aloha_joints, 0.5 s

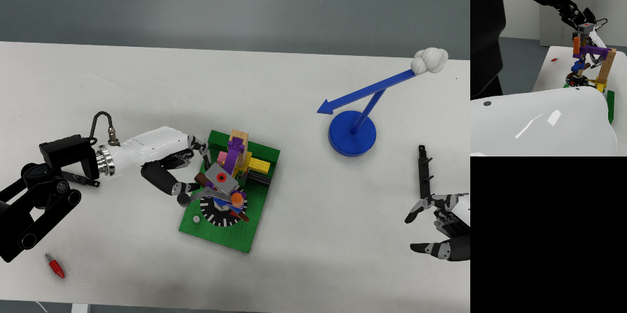R joints 46 -94 27 111 -48 14 25, 308 -233 268, -16 93 -32, 98 17 2, 29, tips -42 129 184, -42 177 195, -48 131 147, -67 136 137, -87 143 129. L joints -61 41 -13 -77 64 -12 -16, 402 76 147, -39 -77 -51, 88 -47 3, 26, tips 18 111 196, 16 172 199, 28 130 154, 49 134 148, 71 139 144. Camera 195 9 956, 30 2 -96, 6 -100 0
[-1.057, 0.709, -0.226, -1.339, 1.124, -0.209, -0.278, 0.25, 0.018, 0.111, 0.196, 0.016, 0.172, 0.199, 0.028, 0.130, 0.154, 0.049, 0.134, 0.148, 0.071, 0.139, 0.144, 0.799, -1.642, 0.470, 1.941, -0.838, 0.248, 0.444, 0.31, -0.042, 0.129, 0.184, -0.042, 0.177, 0.195, -0.048, 0.131, 0.147, -0.067, 0.136, 0.137, -0.087, 0.143, 0.129]

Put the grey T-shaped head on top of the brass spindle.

[-1.079, 0.676, -0.221, -1.267, 1.147, -0.259, -0.338, 0.32, 0.018, 0.112, 0.196, 0.017, 0.171, 0.199, 0.028, 0.130, 0.154, 0.049, 0.134, 0.148, 0.071, 0.139, 0.144, 0.714, -1.701, 0.360, 1.811, -1.005, 0.216, 0.642, 0.38, -0.042, 0.129, 0.184, -0.042, 0.177, 0.195, -0.048, 0.131, 0.147, -0.067, 0.136, 0.137, -0.087, 0.143, 0.129]
